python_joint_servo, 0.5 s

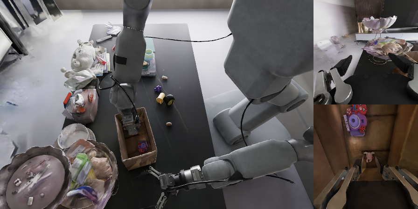R joints 20 79 -115 65 69 -27 -24, 471 -103 40, 0 0 -100, 100 -8 0, 39. L joints 76 -75 -21 -90 -15 -4 1, 535 208 180, 95 -15 -26, -14 -99 3, 100. Camera 502 323 894, -20 -52 -83, -94 35 0
right.servo_j([0.346, 1.380, -2.010, 1.139, 1.213, -0.467, -0.413])
right.gripper.move(0.039)
left.servo_j([1.323, -1.304, -0.368, -1.563, -0.255, -0.077, 0.020])
left.gripper.move(0.100)

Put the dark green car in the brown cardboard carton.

right.servo_j([0.470, 1.334, -1.996, 1.282, 1.227, -0.516, -0.413])
